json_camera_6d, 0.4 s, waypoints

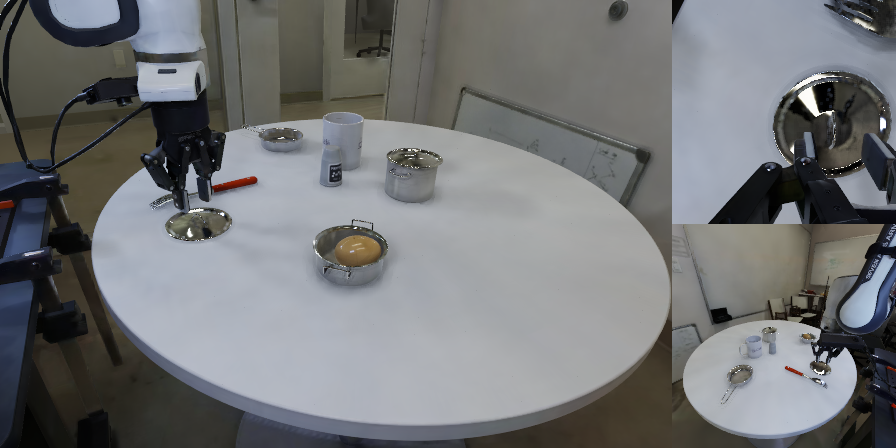R -215 -37 665, -3 86 50, 54 -41 73, 39. Camera 361, 3 -86 -51
{"arm": {"position": [-0.215, -0.037, 0.665], "rotation": [-0.838, -0.297, 0.457, 0.544, -0.409, 0.733], "gripper": 0.039}}

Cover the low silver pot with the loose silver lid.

{"arm": {"position": [-0.213, -0.018, 0.677], "rotation": [-0.848, -0.298, 0.439, 0.529, -0.421, 0.737], "gripper": 0.039}}
